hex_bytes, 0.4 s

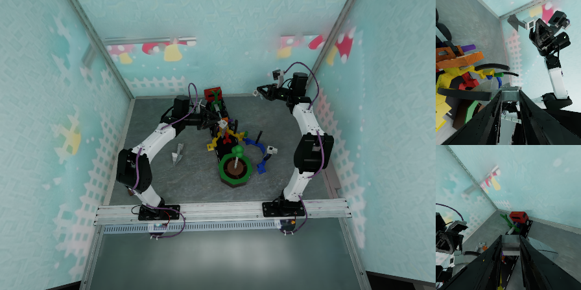R 199 661 674, -79 24 56, 60 46 65, 26. L -12 706 518, 93 33 20, 35 -93 -13, 26. Camera 953, -1 88 48, 100 1 0

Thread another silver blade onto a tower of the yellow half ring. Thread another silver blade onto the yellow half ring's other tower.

8017FD806800800800FFF8077FE802800800800FFF
